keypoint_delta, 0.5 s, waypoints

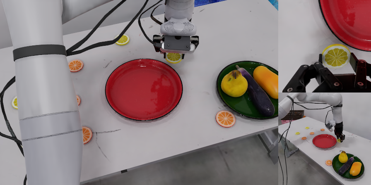R 89 654 617, 1 98 20, -100 0 9, 57. Camera 707, -3 81 58, 100 4 0

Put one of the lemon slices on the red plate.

R471493423494500497517501508
